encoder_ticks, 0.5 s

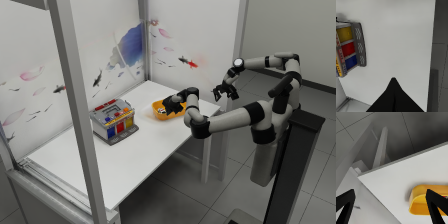R joints -82 68 -79 -94 -34 -43 -53, 470 -300 207, 19 -8 -98, 37 93 0, 89. L joints -71 46 -61 -112 -9 52 -62, 574 114 265, 42 -3 -91, -91 5 -42, 0. Torso joints 589. Base. Camera -323 1242 1264, 51 -65 -56, -78 -62 0
1116,2819,1149,982,1665,1563,1448,89,1244,2568,1354,773,1948,2638,1347,0,589,0,0,2048

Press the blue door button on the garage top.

1116,2819,1149,982,1665,1563,1448,89,1244,2568,1354,773,1948,2638,1347,0,589,22,9,2046
